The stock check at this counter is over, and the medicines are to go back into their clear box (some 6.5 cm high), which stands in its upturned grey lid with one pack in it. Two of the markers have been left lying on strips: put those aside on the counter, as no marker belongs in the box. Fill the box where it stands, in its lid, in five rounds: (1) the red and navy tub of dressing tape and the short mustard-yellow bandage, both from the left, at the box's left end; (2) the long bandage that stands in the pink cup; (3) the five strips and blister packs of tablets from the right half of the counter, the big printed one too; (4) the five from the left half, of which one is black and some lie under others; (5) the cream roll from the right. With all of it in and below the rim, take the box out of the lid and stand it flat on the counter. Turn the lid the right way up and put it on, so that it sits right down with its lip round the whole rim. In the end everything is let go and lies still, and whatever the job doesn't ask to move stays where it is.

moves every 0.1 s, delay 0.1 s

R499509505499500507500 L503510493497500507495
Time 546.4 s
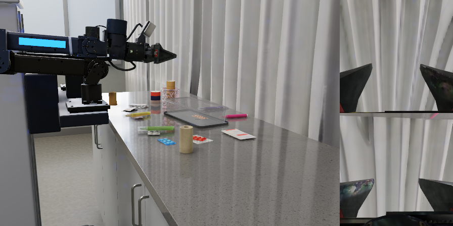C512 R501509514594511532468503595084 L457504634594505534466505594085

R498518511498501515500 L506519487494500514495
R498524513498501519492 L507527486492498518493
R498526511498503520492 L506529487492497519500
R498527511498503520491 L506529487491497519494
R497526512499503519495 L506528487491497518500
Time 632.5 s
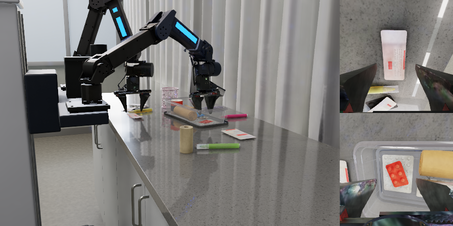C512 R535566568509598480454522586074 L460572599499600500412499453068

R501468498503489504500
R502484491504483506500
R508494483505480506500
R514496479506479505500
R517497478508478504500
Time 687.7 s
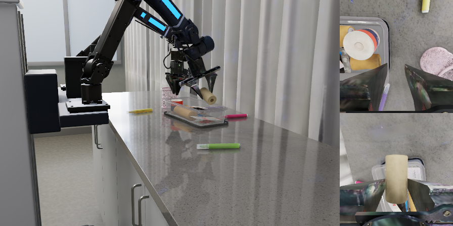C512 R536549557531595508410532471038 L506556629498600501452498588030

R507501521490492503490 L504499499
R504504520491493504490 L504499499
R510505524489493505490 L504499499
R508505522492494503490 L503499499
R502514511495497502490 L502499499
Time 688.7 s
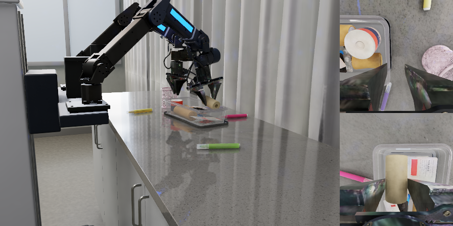C512 R541560572523597497413519454038 L507556629499600500453500588030

R505511500
R505511500
R505512500
R504512499
R505510499
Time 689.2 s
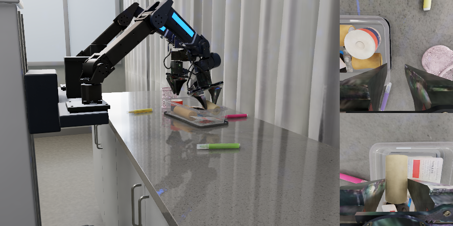C512 R541564572523597498413519454038 L507556629499600500453500588030

R505510499
R505510499
R504508500
R504505500499501499514
R503503499499501499508
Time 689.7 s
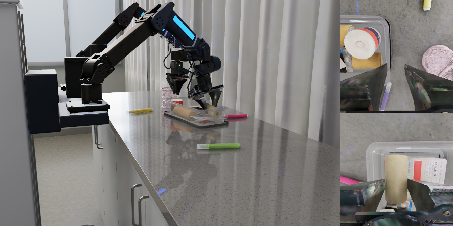C512 R542567572523597498413519454039 L507556629499600500453500588030

R503502499
R503502499
R503502499
R502502499
hold
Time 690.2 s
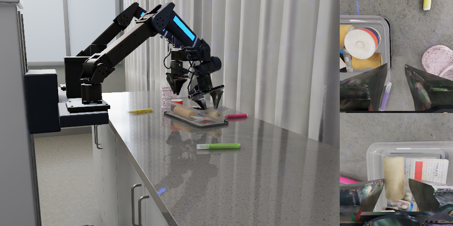C512 R542567572524597497414520454046 L507556629499600500453500588030

hold
hold
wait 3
R497486501
R493471501
R492467502
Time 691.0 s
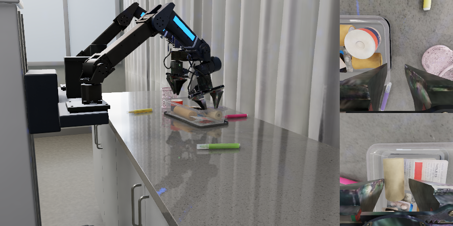C512 R542566572524597496413519454046 L507556629499600500453500588030

R494473503502505500500
R494482500503511502500
R495488497504516503500
R498491497505519502500
R499494496506521502495
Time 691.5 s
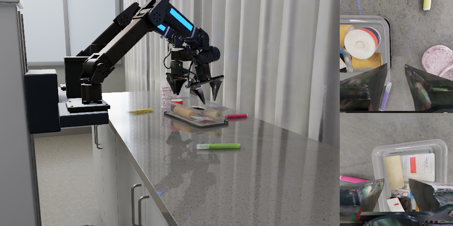C512 R540557572522597496408520467046 L507556629499600500453500588030

R499495495506521503495
R500495493507521503500
R500495492506521503500
R500496492506521503500
R499496492506521503500
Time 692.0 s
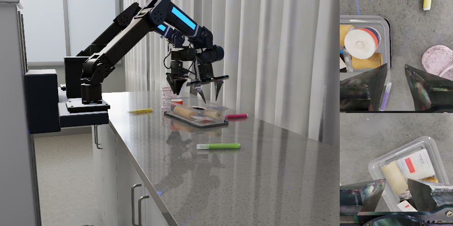C512 R541556567517599496401517503041 L507556629499600500453500588030

R500496493505521502495
R500496492505522503495
R499496492505522503495
R500496492505522503500
R500497492504521502500
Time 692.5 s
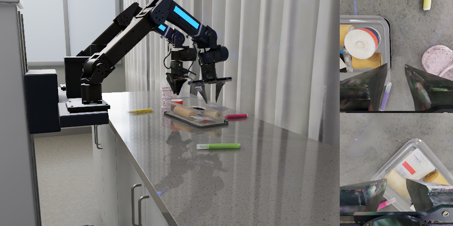C512 R541556563512599497406512533035 L507556629499600500453500588030

R500497492504521503500
R500497492504521503500
R501497492504521503500
R501498492503522503495 L502500497
R501499492503521503495 L503500494
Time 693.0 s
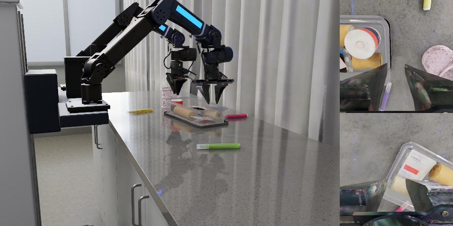C512 R542556558507600498424506565033 L507556629500600500453500588030

R500500495502514502500 L503500494
R499501497502513502500 L502502493
R499501497502516502500 L502503493
R499501497501513502500 L500504494
R499501497501514502500 L500503493
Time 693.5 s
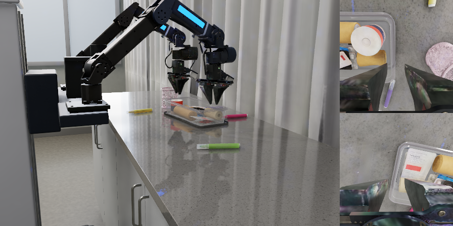C512 R542556556504600499439503579030 L510555627501600500454501589030

R499501498501516503500 L501503492
R500501499501513502500 L501503493
R500500499501507501500 L499504496
L498503498
L498503499
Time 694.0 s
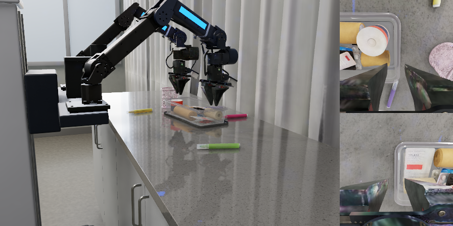C512 R541557555501600500453501588030 L510555625501600500454501589030

L498503499
L498503499
L498503499
L499502499
hold
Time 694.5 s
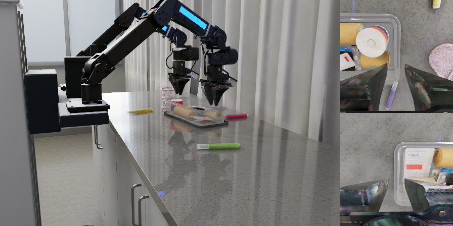C512 R541557555501600500454501589030 L510556624500600500453500588030

hold
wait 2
R500504500 L500505500499501500500
R500510500 L500510500
R501513501 L501512500
R501513501 L502510501
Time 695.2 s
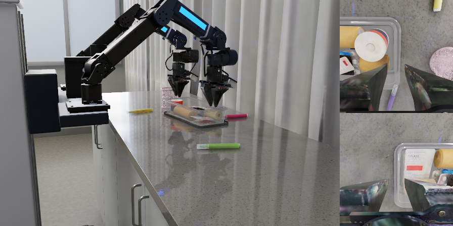C512 R541558555501600500454500589030 L509558624499600499453500588030

R500513500 L502508501
R499508501 L502505501
R500508501 L502505501
R499510501 L502506501
R499511501 L501507501
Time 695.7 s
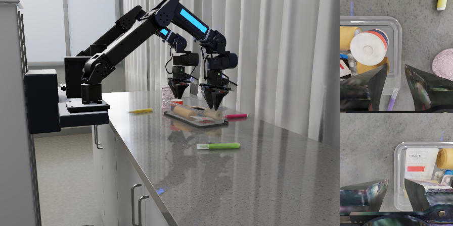C512 R541562555501600500454500589030 L509562624499600499453500588030

R499510500 L501506501
R499507501499500501470 L502503501500500499470
R499505501499500501470 L502501502500500499470
R499503501499500500484 L502500501500500500484
R500503497 L501500503
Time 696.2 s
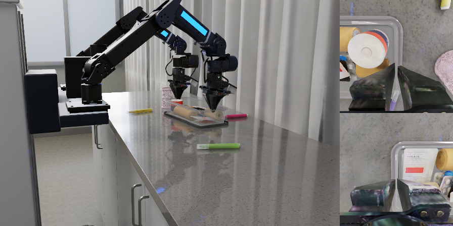C512 R541564556500600502454499589003 L510564623499600498454501589003

R500503497 L501500503
R500503497 L501500502
R500503497 L501500502
R500502497 L500500502
R500502497 L500500502
R500502497 L500500502
R500502498 L500500502
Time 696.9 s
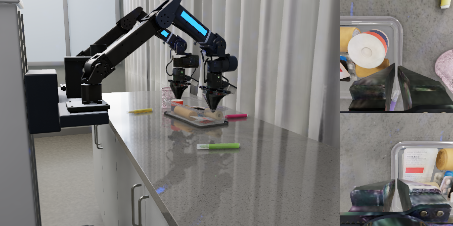C512 R541564556501600501454499589003 L510564624499600498454501589003

R500502497 L500500502
R500502497 L500500502
R500502497 L500500502
R500502497
R500502498
R500502497
R500502497
R495501496 L496500500501501499498
R491501494499501501498 L492500498
R483501492 L486500497
R476502489498502502498 L481501495501502501498
R468502486498503502498 L475501492501503502498
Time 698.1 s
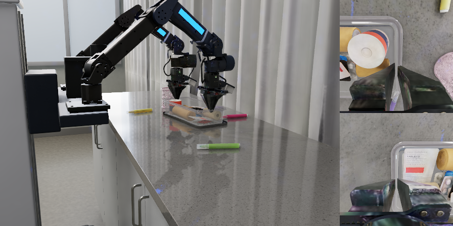C512 R537564554503600501455500589003 L506564622501600499455502589003

R463502484499504503498 L471501491501504501498
R472502488499503503498 L478501493501503501498
R471502488499503503498 L478500493500503501498
R465502485499503503498 L473500492500503501498
R468502487499503504498 L476500492500503502498
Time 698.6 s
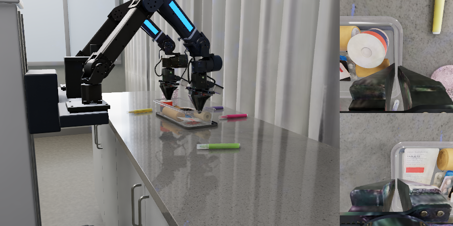C512 R524564549504600501458501591003 L496564618502600499458501591003

R467502486499503504498 L476500492500503502498
R462502484499504503498 L471500490500504501498
R466502486499503504498 L474500492500503502498
R467502486499503504498 L476500492500503501498
R463502484499504503498 L472500490500504501498
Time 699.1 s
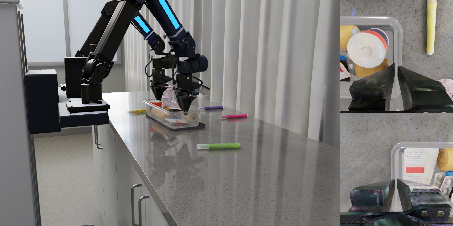C512 R513564545504600501461500592003 L486564615501600499461501592003

R468502487498503504498 L476500492500503502498
R471501488498503504498 L479500493500503502498
R469501487499503504498 L477500492500503501498
R468502486499503504498 L476500491500503502498
R471502488499503504498 L479500493500503502498
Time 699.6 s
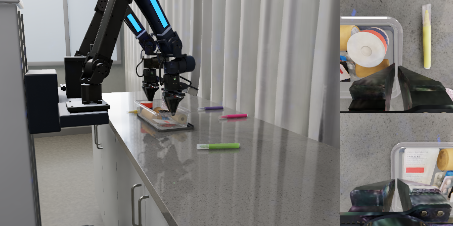C512 R501564540504600501464501593003 L477564611501600500464501593003

R480501491499502504498 L486500496
R487495494498502505498 L492494498
R492489496498501505498 L496487499
R493481496499501504498 L496479500
R498475496 L502474500
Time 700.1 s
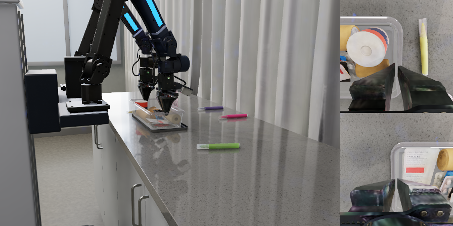C512 R496562539502600500465500594003 L473562610499600499465500594003

R499482496 L503482500
R498491497 L501491500
R498495497 L500496500
R498495497 L500496500
R498496497 L501496500
